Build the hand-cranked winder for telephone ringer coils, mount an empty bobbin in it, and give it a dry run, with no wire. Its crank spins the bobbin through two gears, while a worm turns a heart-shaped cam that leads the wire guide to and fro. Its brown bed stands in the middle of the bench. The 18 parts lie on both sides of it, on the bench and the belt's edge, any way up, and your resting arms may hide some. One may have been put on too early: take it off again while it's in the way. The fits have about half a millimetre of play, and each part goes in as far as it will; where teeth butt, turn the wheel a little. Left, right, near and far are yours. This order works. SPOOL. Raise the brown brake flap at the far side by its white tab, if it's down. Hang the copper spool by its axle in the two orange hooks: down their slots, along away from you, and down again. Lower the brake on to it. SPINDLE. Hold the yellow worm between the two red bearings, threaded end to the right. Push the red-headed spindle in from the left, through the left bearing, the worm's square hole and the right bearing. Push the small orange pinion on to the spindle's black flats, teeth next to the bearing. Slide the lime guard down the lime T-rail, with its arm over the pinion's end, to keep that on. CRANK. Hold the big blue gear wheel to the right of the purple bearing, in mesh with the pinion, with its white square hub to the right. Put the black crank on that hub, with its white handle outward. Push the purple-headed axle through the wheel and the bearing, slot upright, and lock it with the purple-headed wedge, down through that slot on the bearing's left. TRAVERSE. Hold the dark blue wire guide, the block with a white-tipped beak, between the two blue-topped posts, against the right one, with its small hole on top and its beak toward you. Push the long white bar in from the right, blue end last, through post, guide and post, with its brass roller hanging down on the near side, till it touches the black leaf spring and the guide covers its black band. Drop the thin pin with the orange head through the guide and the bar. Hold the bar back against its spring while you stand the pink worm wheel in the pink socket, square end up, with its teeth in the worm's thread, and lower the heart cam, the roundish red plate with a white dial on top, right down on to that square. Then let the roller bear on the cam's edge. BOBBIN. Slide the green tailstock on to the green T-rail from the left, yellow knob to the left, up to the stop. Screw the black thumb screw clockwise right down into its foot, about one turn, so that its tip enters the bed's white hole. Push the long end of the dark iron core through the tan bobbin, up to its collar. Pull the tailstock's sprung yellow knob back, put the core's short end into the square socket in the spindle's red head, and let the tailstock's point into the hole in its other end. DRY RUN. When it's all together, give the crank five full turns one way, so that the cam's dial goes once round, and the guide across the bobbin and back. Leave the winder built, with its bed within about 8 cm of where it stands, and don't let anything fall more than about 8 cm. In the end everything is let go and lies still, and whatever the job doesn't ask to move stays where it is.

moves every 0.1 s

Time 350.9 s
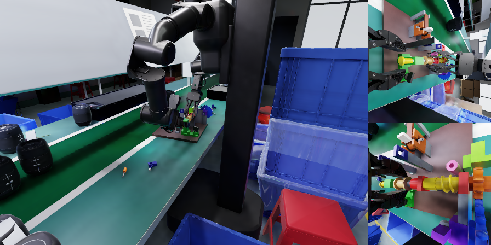C523 R505611527477588459594509468035e540526624 L496610499529550582594500466048e477506410

R500499498500500500507 L488484467497501502500
L483491463492505508500
L482499464487510513500
L477502464483513517500
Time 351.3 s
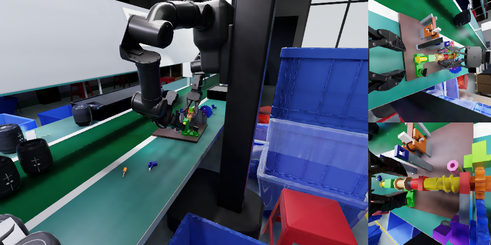C523 R505611527477588459594509468039e540526624 L490609483530566569590506456049e476492405

L474504463481514520500
L474504463481515520500
L476503464481515520500
L475504464481514520500
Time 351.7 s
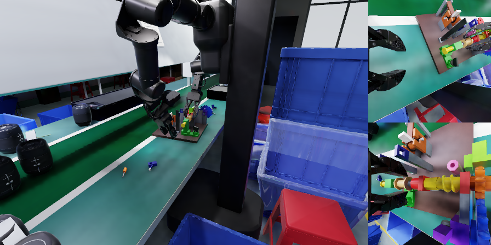C523 R505611527477588459594509468039e540526624 L479612465519590540574514434049e476478402

L477504464481514520500
L477505463480515520500
L480505462480515519500
L484505464482513517500
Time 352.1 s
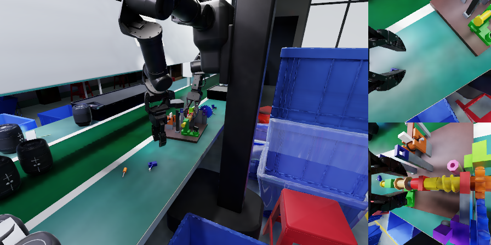C523 R505611527477588459594509468039e540526624 L467614448495599509553511416049e477475402

L487505466483511515500
L491505473486509511500
L494505479489508509500
L496504485493505506500
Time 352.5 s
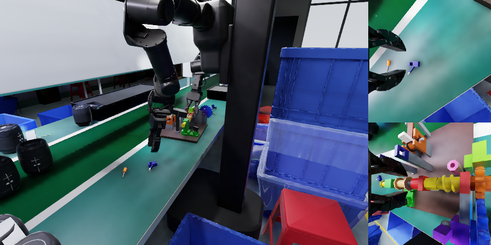C523 R505611527477588459594509468039e540526624 L462615438478597492540502408049e477480402

L501503489496502503500
L500501494498501502500
L502501497
L502501499
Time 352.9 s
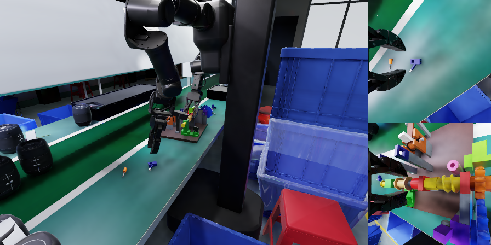C523 R505611527477588459594509468039e540526624 L461616436475596490538501408049e477481402

L502500499
L502500499
hold
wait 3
L504506501
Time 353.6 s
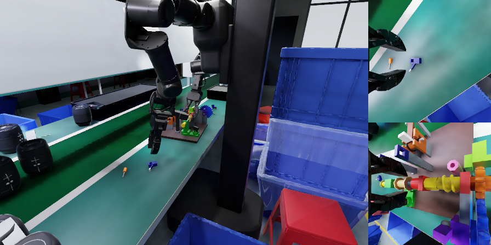C523 R505611527477588459594509468039e540526623 L462616436475596490538500408049e477482402

L507512503
L512524504499501500500
L515533505
L510534503
